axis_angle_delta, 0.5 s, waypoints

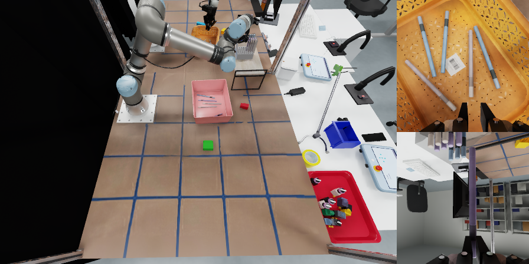R 738 -18 426, 43 86 -26, -89 45 0, 7. L 508 438 103, -22 -26 -94, -76 66 0, 17. Camera 420 -1111 979, 0 49 -87, 100 -1 -1

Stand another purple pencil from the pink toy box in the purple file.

right position: 0.6 0.7 -5.2; rotation: 0.00 -0.99 0.14 0.3; gripper: 0.0
left position: -0.9 -0.7 -4.0; rotation: 0.80 0.58 0.16 0.3; gripper: 1.7
